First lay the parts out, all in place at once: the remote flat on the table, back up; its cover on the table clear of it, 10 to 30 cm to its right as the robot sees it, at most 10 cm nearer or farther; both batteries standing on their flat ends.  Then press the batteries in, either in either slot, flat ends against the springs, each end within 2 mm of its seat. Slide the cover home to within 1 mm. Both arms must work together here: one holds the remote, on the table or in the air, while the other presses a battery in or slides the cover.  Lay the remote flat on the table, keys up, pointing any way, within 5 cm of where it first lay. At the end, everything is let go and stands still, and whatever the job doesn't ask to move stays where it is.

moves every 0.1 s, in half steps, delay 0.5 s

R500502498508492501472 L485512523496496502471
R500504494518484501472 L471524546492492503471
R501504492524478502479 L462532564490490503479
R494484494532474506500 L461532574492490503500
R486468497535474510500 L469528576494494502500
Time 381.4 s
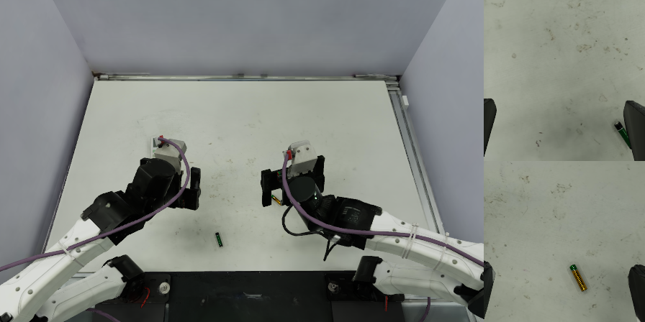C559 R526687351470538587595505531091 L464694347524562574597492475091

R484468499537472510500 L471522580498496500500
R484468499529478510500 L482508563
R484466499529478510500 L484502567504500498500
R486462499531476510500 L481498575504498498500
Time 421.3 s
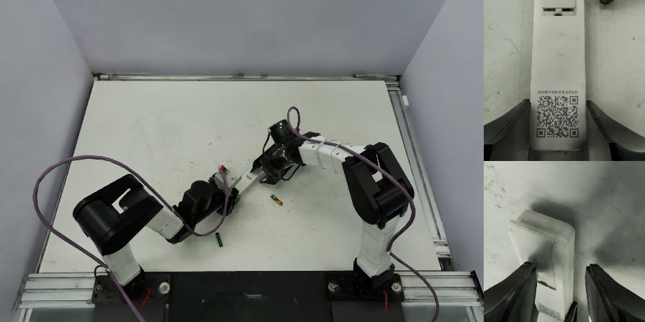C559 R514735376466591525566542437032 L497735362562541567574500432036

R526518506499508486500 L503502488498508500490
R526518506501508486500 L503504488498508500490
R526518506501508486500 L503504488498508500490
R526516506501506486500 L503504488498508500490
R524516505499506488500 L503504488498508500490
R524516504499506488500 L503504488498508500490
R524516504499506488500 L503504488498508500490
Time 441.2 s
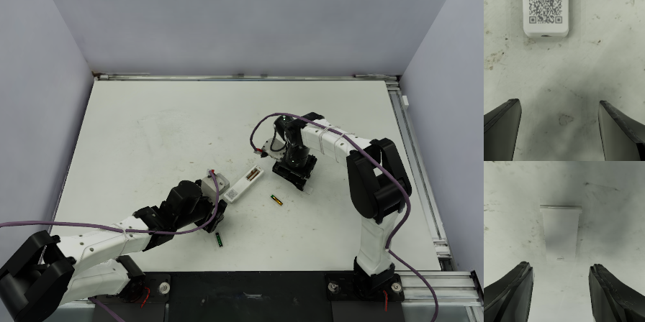C559 R547732368500600499548501588037 L484727345555563554572496431055

R504544492494502496500
R507542490492502496500
R507540490492502496500
R507536490492502496500
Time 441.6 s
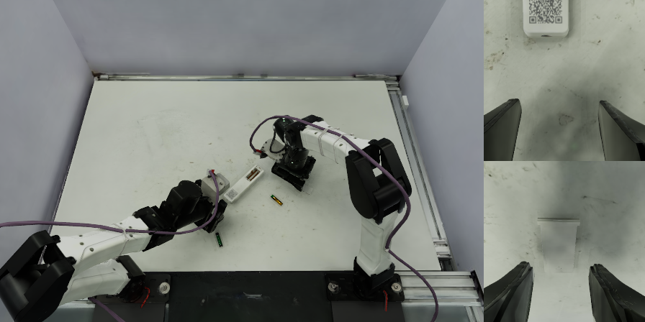C559 R547734369498600502548499588037 L484727345555563554572496431055

R507534488492502496500
R507532488492502496500
R507532486490502493500
R507528488492502496500
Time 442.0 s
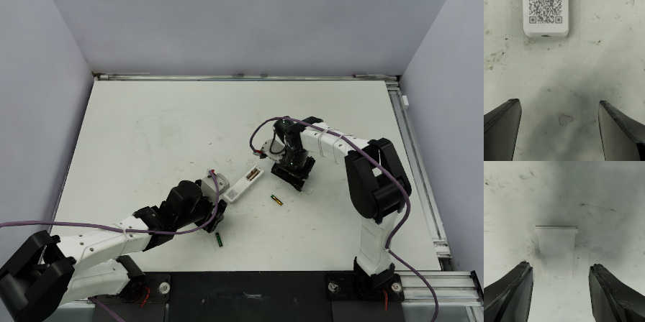C559 R546735369498600503548499588037 L484727345555563554572496431055

R504518492494500496500
R502508496
R502508496
R502508496
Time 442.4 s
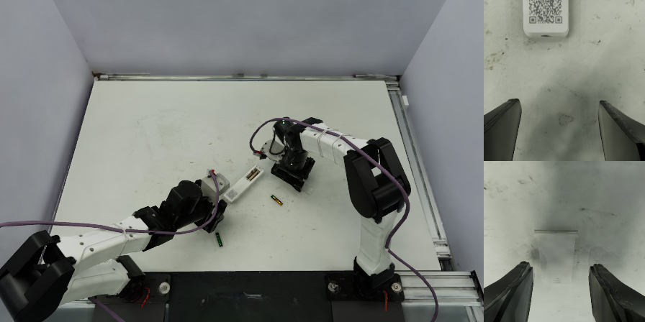C559 R547737368499600501548500588037 L484727345555563554572496431055

R502508496
R502508496
R502506496
R502506496
R502506496
R502506496
R502506496
R502506496498502500471
R502506496498502500471
R502506496498502500479
R500506496498502500486
R500506494496502500486
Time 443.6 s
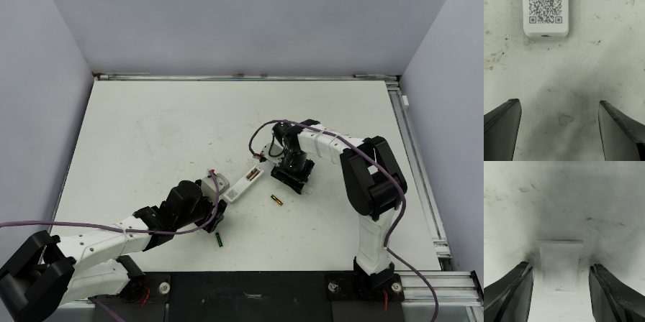C559 R547739368500600500548500588037 L484727345555563554572496431055

R500506496498502500486
R500506496
R500506496
R502506496
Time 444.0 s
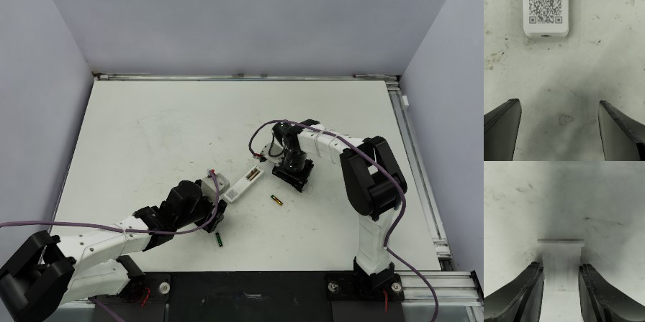C559 R547739368501600500548499588023 L484727345555563554572496431055

R502506496
R500506496
R500506494
R500506496
R502506496
R500506494
R500506496
R502506496
R502506496
R500506496
R506478500 L500498494488490501488
R510450505 L499496488476480504488
R515432509498514502490 L499494482465470508491
R519416515500526502490 L494500474457464511500
R517420517502542502490 L484512465451460515500
R521432511502552502490 L476518460449458519500
R518444503502558502490 L473520458447458519500
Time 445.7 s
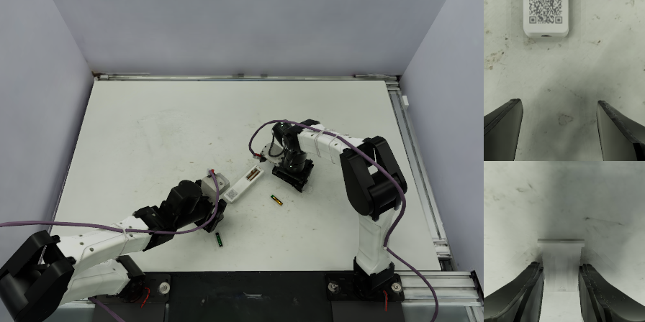C559 R547739368501600500548500588023 L485726345554564554574494433045

R516450503502560502490 L475516456447458519500
R514452507504560502490 L473514454449458519500
R511452511508562502490 L475512454449458519500
R511456511508562502490 L475510452449458519500
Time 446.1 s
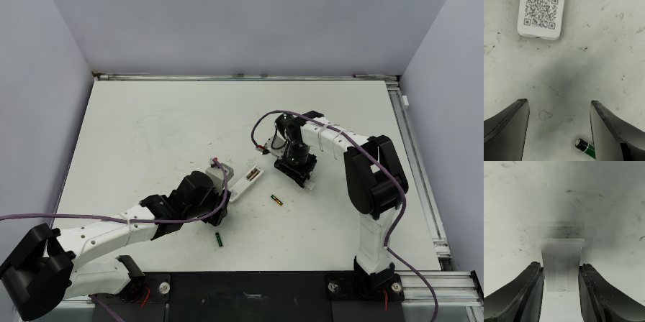C559 R549733370501600498559501581023 L487723344545575550583485447044

R511456509508562502490 L475510450447460519500
R511456511508562502490 L475508448447460519500
R513454511508564502490 L475506446445460519500
R513452511508564501490 L475504446445460519500
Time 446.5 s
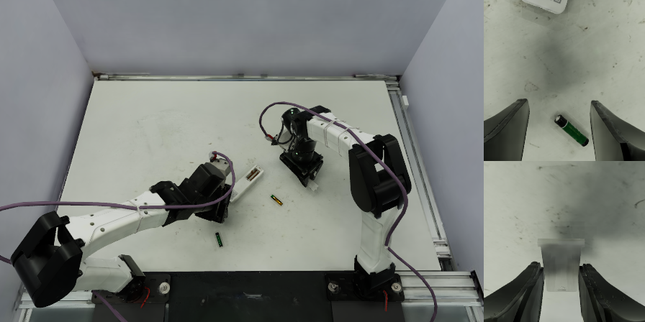C559 R551731369501600496578501563023 L487722341532586539592481467044

R513452511508564501490 L473502448445458517500
R511450511508562501490 L471500450445456517500
R511450513510562503490 L471500448445456519500
R513448513510562503490 L475500446443458518500
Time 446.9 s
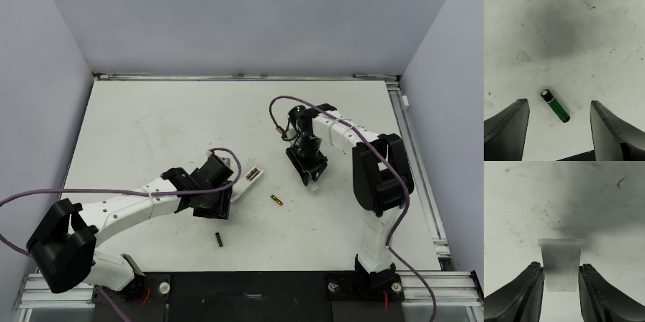C559 R553731369501600496592501540023 L487722337521594525597482487044

R513448513512564501490 L477504444443458518500
R513446513512564501490 L477522446447462517500
R513444511512564501490 L477536450453466515500
R515444509512562501490 L479530459465476512500
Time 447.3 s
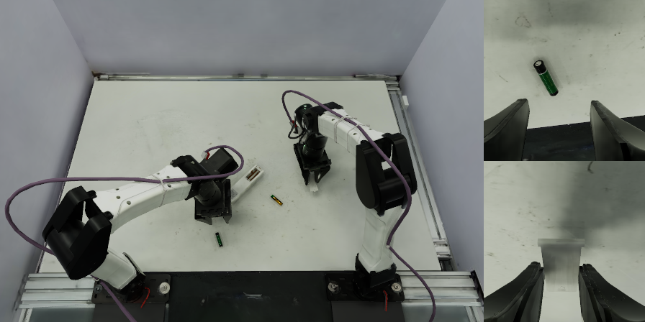C559 R555731369501600494599499513023 L486721334513599508599486509044

R518444505512562501490 L478520465473484510500
R518448503510562501490 L476510466479490509500
R516452503510564501490 L476508468483494509500
R516458505510564501490 L474510470483494509500
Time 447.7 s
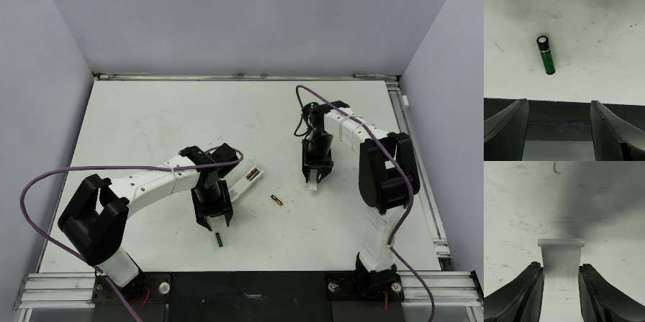C559 R556731370501600494599498489023 L486723331509599492596493525044

R518464505510564499490 L474510470483494509500
R513484509512552501490 L476508472485496509500
R511496515514538501490 L479506477490498507500
R507504518516526501490 L489502485494500506500
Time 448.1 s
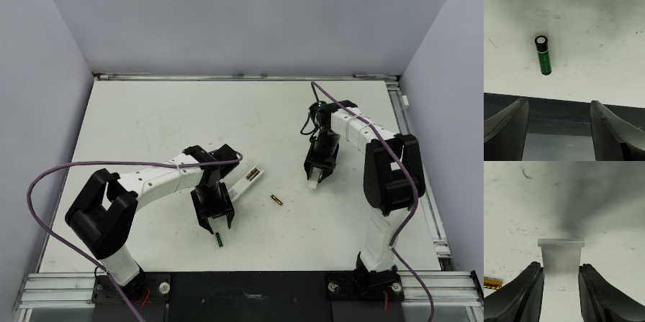C559 R558730370500600494591497459023 L487725330509599486595496532044

R504494524518518501490 L495500492
R504492526518514501490
R504490526516510501490
R507492522514508501490
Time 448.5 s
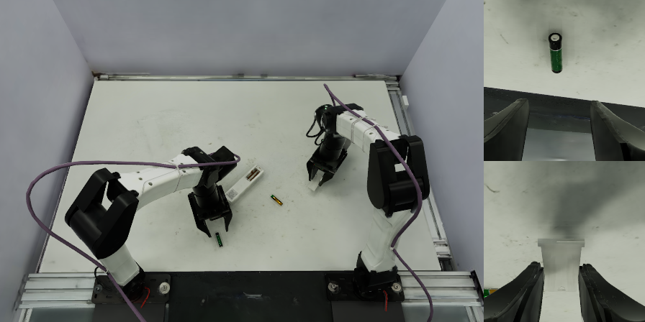C559 R559732368501600492580494440023 L485726327507598482594499534044

R507488520512506501490 L504500504
R507492518512506501490 L504500502
R507494518510504501490 L504500504
R507496516510504501490 L504500504
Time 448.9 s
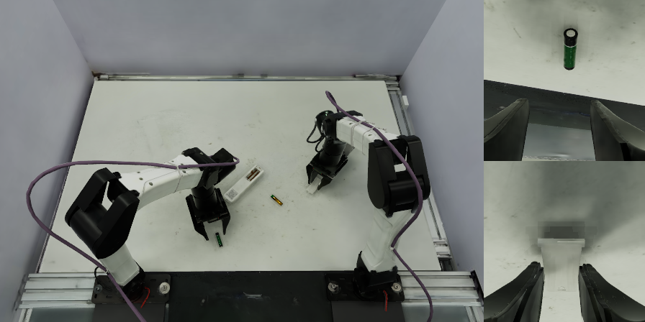C559 R559736368500600493575495434023 L483726326505598479594502534044

R507496516508504501490 L504498504
R507496514508504499490 L504498504
R509494515508504499490 L504498504
R509494515508504499514 L504498504
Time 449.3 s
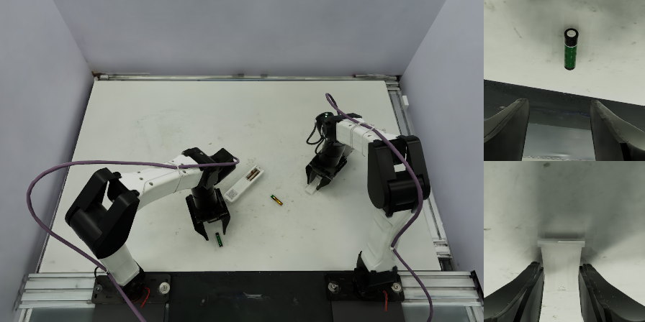C559 R559738369500600495575497434023 L483726326505598479594503534044

R509494515508504499513 L502498504
R507494514508504499512 L502498504
R505494518510504499500 L502498504
R507494520510504499500 L504498504
R507494518510504499500 L502498504
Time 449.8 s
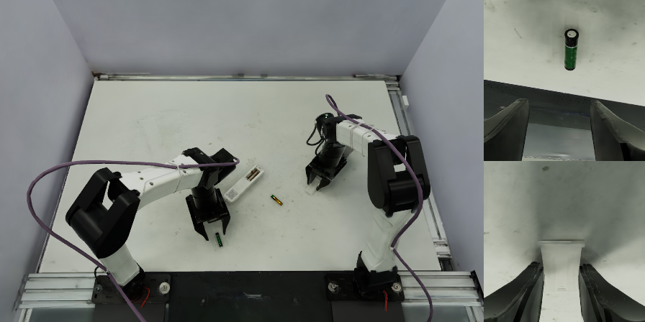C559 R559739369500600495575497434023 L483727326505598479594503534044

R507494520510504499500 L502498504
R505494518510504499500
R505494518510502499500
R505494518510502499500
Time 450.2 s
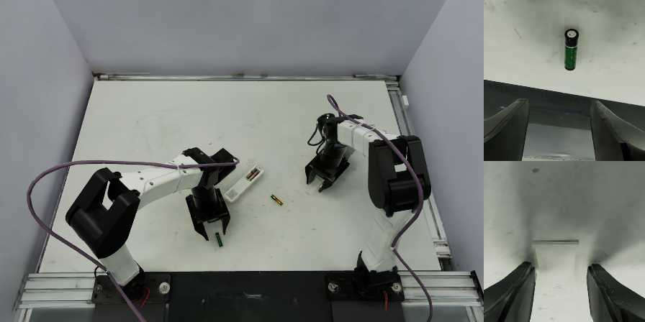C559 R560739368499600494574497433034 L483727326505598479594503534044

R505494518510502499500
R505494518510504499500
R505494518510504499500
R505494518510502499500
R505494518510504499500
R505494518510502499500
R505494518510504499500
R505494518510504499500
R505494518510504499500
R505494518510502499500
R505460518510502499500
R505428518510504499500
R499396518508496499500
R493366516510488499500
R484374505508472499500
R475396482502458498500
R468424470498446498510
R468442470498440498510
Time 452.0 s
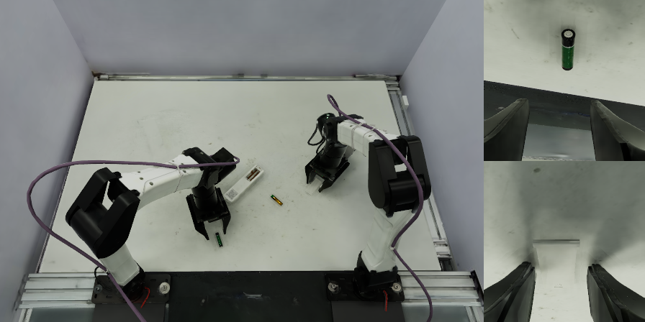C559 R560738369499600494574497433034 L484726326505598479594502534044

R468452474498440498508
R469460478498438498500
R467466482498438498500
R467472482498438498500
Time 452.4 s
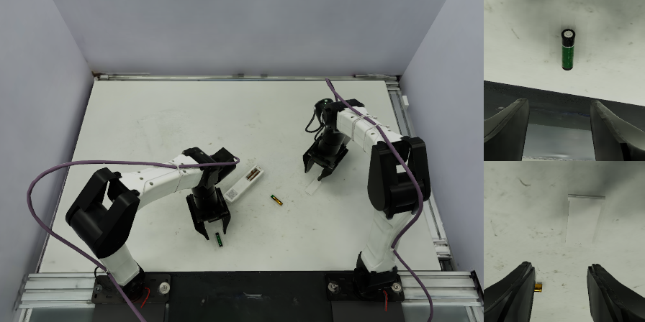C559 R555726371499600497582499443037 L484726326505598479594502534044

R469474482498438498500
R469472482498438498500
R469470486498438498500
R469470486498438498500
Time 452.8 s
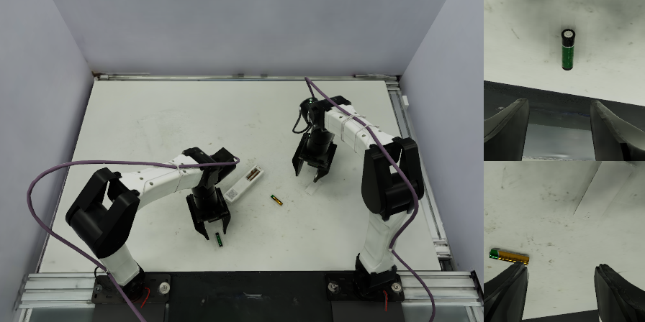C559 R549723368500600495595499467044 L484726326505598479594502534044

R469470486498438498500
R471470484498436498500
R471470486498436498500
R471470486498436498500
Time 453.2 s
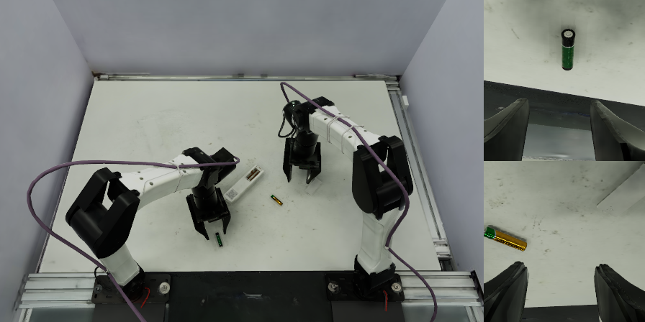C559 R543724366501600494600498491044 L484726326505598479594502534044

R471470486498438498500
R471470486498438498500
R471474488498438498500
R473476488498440498500
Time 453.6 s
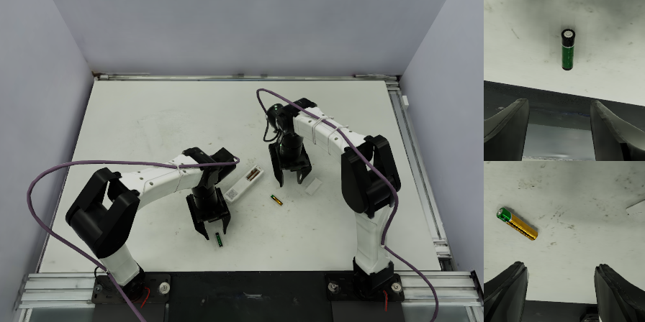C559 R535724364503600492597499523044 L484726326505598479594502534044

R484476493498454498500
R494482496500466498500
R502484500500476498500
R502488502502480498500
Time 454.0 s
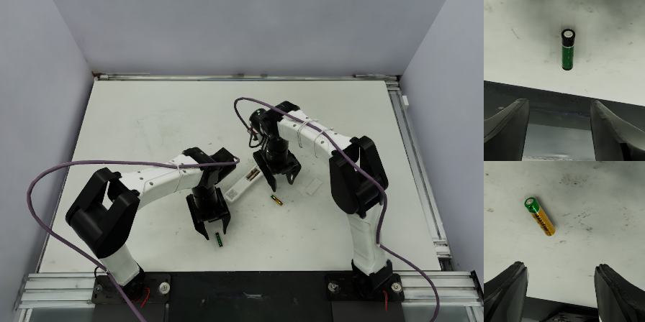C559 R529724361504600491587500549044 L484726326505598479594502534044

R500492500502482498500
R498496500502482500500
R496496500504484500500
R498500502504486500500
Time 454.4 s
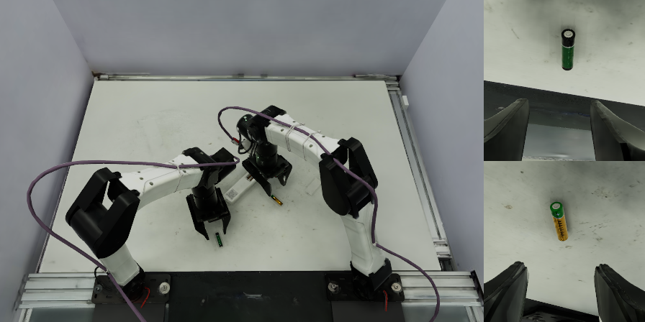C559 R526726360506599491578501562044 L484726326505598479594502534044

R498496502504488500500
R500490502502490500500
R502486504502492500500
R502484502504492500500
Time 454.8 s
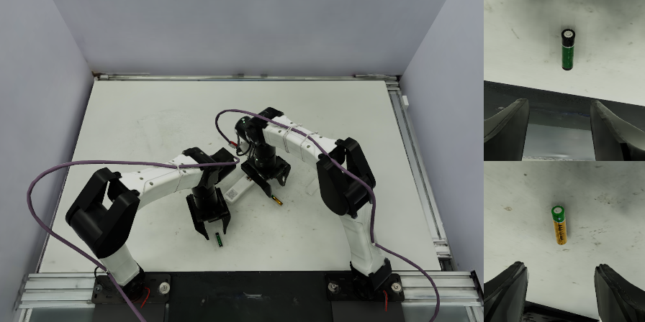C559 R525727360507599490574502567044 L484726326505598479594502534044

R502482502504494500500
R502480502504494500500
R502480502504494500500
R502482502
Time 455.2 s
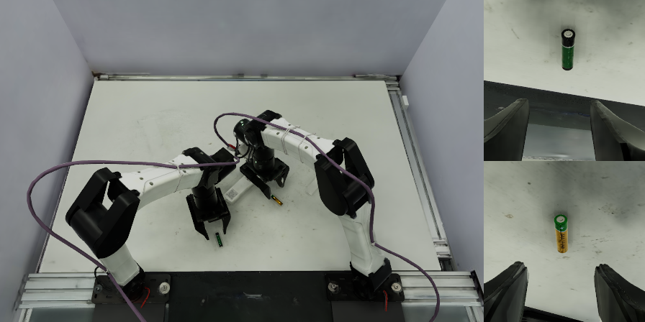C559 R525729359507599490572502569044 L484726326505598479594502534044

R500482502
R500482502
R500482500
R500482502
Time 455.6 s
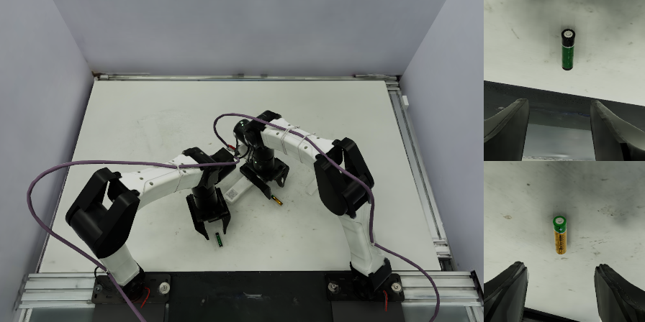C559 R525729359507599491571501570044 L484726326505598479594502534044

R498484502
R496486504
R498492502
hold
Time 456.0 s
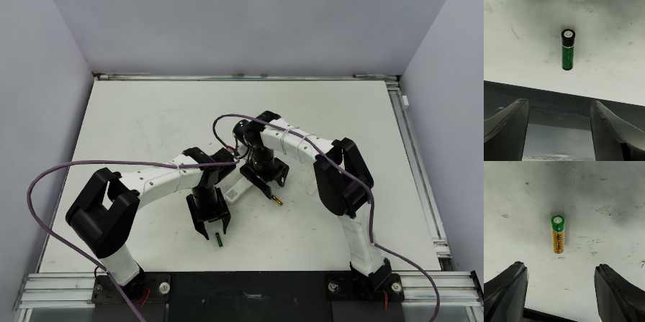C559 R525729359508599491570501571044 L484726326505598479594502534044

hold
hold
hold
hold
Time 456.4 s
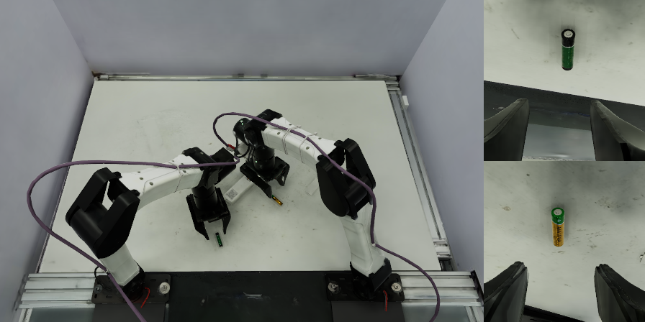C559 R525727360507599492570500571044 L484726326505598479594502534044

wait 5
R500526496498500498485 L502522506500500500485
R500544494498500498485 L503538510500502498485
R498548494498500500489 L503544512500502498488
R496552498 L498556508
R492550501 L492560503494500504500
R492550503 L488558501494500506500
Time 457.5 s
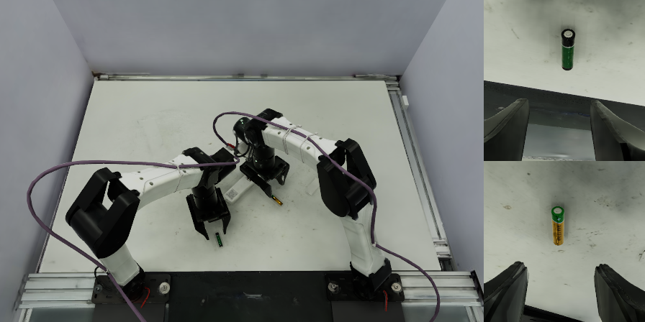C559 R525727360507599492570500571043 L484726326505598480594502534042

R492540501 L488546497494500506500
R492538503 L488540495494500506500
R494540502 L486540493494498506500
R496542500 L485540491494498506500
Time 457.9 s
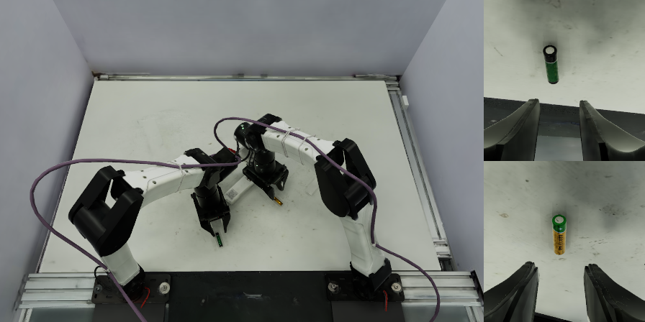C559 R526731358508599491570501572030 L486730329508598482595498533029

R496544498 L483544489494498508500
R496546500 L485542489494498506500
R498548498 L485542489494498506500
R498544496 L485538489492498505500
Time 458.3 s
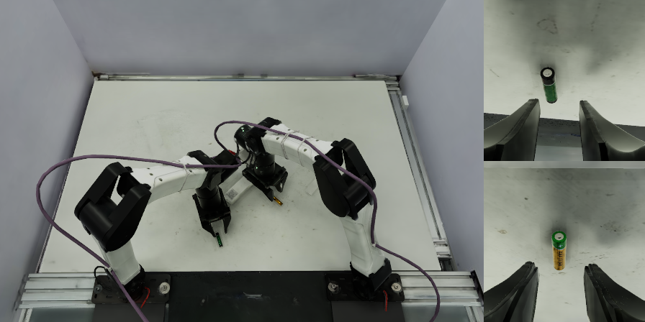C559 R526734359507600493570500572030 L486733330508598482595498532029

R500542496496500496500 L485532489492498507500
R500538496494500496500 L485528489492498507500
R500536496494500496500 L485524489494498508500
R500536496494500496500 L485522489494498506500
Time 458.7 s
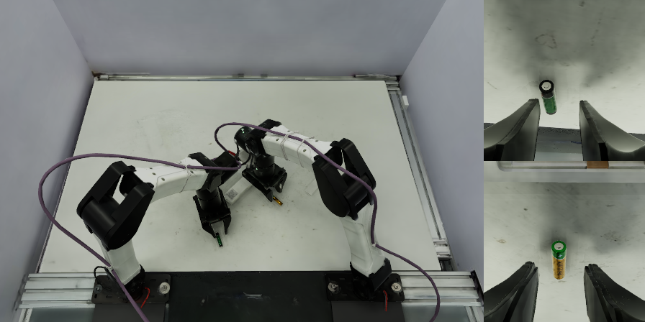C559 R525735359506600494570500572030 L486736330508598483595498532029

R500534496494500496500 L485522489494498506500
R500530496 L485520489494498506500
R500518498 L488514493496498506500
R500514498498500500471 L490510493496498504471
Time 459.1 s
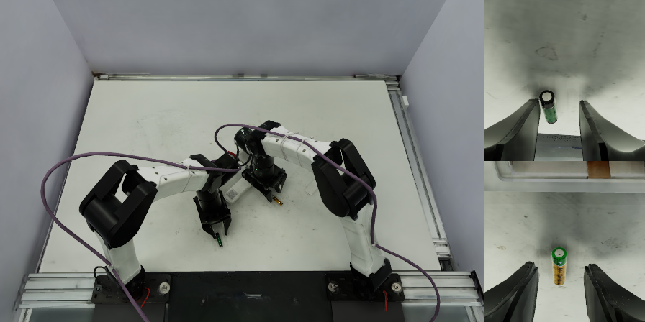C559 R525736359506600494569500572030 L486737329508598482595498532029

R500512496498502500471 L490510493496500504471
R500514496496502500481 L492510494498500504481
R500514494496502500493 L490510495500500506492
R498512496496502500493 L490510495500502506492
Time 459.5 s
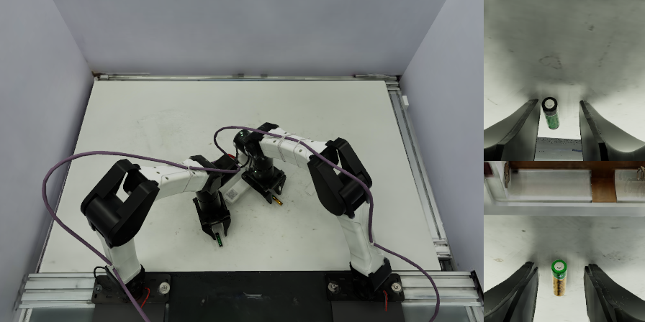C559 R525739359507599493569500572030 L485738329508598481594499533029

R498512496496502500492 L490510495500500506492
R500512496 L490510495500500506492
R500512496 L490510495500500506492
R498512496 L490510495500500506492
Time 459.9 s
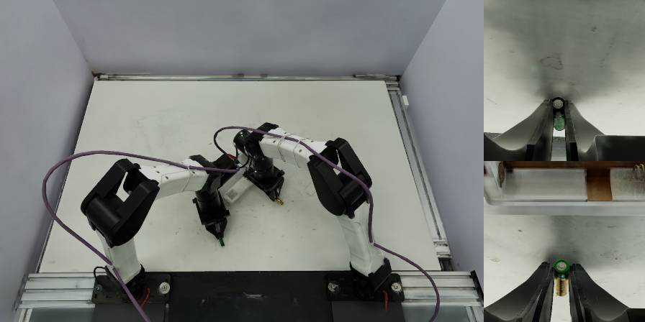C559 R526739359508599493569499572009 L485739329509598480594498533009

R500512496 L490510493500500506492
R498512496 L490510493500502506492
R498512496 L490510493498500506492
R498512496 L488510493498500506492
R498512496 L490510493498500506492
R498512496 L490510493500502506492
R498512496 L490510493500502506492
R500512496 L490510493500502506492
R498512496 L490510493500502506492
R498512496 L490510493500502506492
R500512496 L490510493500502506492
R500512496 L488510493500502506492
R498476496 L488476493500502506492
R500442496 L488440493500502506492
R498404496 L492404496
R500366498 L498368500
R514354507509502511492 L516350527516504497492
R529354510519502517492 L522350539524506498492
R547378515528502526492 L527390554532508502492
R553396525538502534492 L530426564540510505492
R542426529532500530492 L521454549534510504492
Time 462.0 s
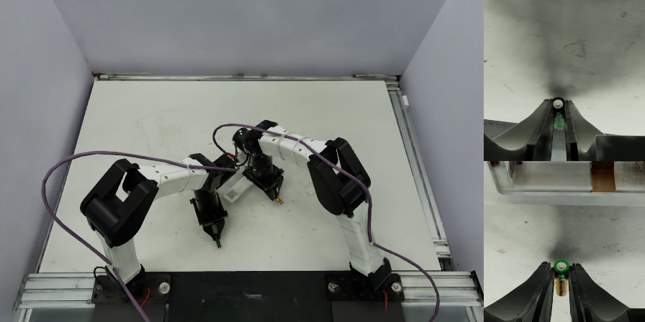C559 R524735359508599492569501572009 L483735328504597477594504533009

R531446542538498532492 L530470558538512504492
R521458553542496537492 L538476572544512505492
R517462543538496532492 L540476569540512503492
R519450551544498537492 L547472579546512499492
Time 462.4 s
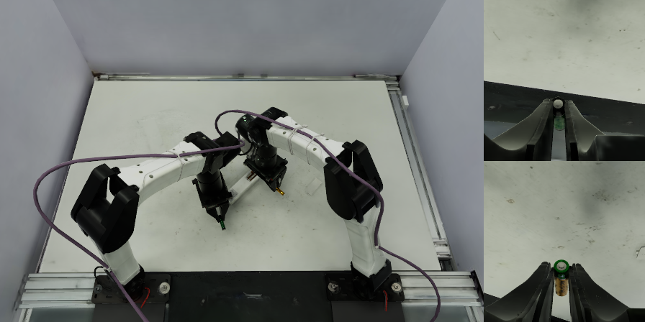C559 R528721360500600499570501571009 L488717337505599491595498532009

R516442563552498541492 L550470589550514497492
R513448553544498535492 L547468579544512497492
R516444557548498537492 L555468588550514497492
R512442565552496541492 L558466594552514497492
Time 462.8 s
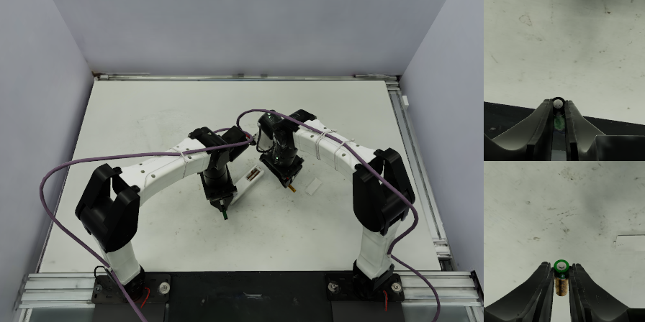C559 R534721362491599507571501570009 L489717343500600502596499528009

R511448553546496535492 L553464581548512495492
R516442559550496537492 L558460590552512495492
R512436567554496539492 L560458596554514495492
R508440557548496533492 L557456586548512495492
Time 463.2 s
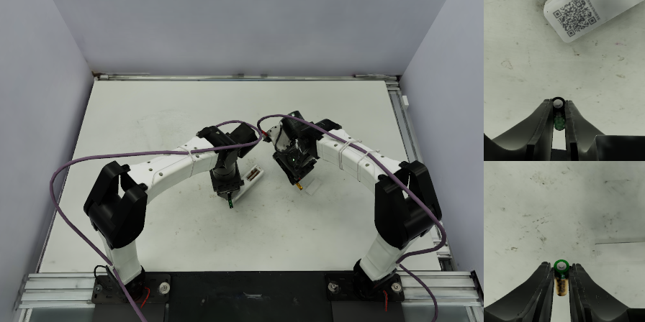C559 R539720366479596520573502569009 L493718352498598518597498523009

R514436561552496535492 L562456592553514493492
R514430567558496538492 L564450598557514494492
R510434557552494533492 L561448586551512493492
R516430561554496533492 L564448592555512493492
